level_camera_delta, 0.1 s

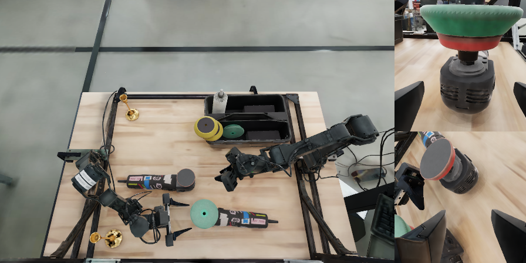R 82 895 233, -76 65 -3, 48 58 66, 40. L -44 963 89, 99 11 13, 13 0 -99, 80. Camera 1040, -1 91 42, 100 1 0

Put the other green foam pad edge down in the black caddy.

R501497458473501506501 L500500500500500500501
